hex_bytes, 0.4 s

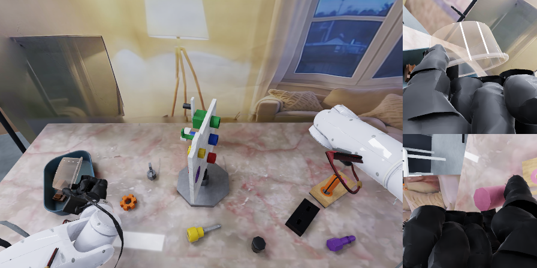R 501 551 465, 36 86 -36, -67 -3 -74, 17, tips -10 -134 178, -11 -167 180, -18 -134 104, -4 -136 98, 14 -135 95. L -405 594 350, -97 23 5, 9 21 97, 0, tips 23 148 186, 17 160 175, 1 131 108, 14 131 99, 30 132 94. Camera 720, 0 71 71, 100 0 0

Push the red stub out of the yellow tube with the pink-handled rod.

81780B88A7F17F083FFFF8008008008008008008008008008008008008008008007FF8017FB800800800FFF800800800800800800800800800800800800800800800
